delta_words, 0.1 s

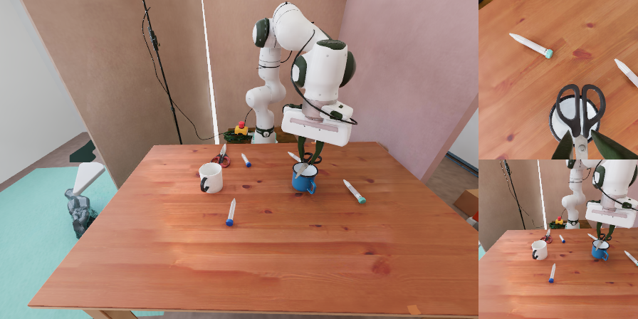R 222 365 527, 0 100 0, 79 0 -62, 29. Camera 490, -2 55 83, 100 4 0

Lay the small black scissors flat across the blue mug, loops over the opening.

R left 5 down 1 near 4 cw 2 close 29
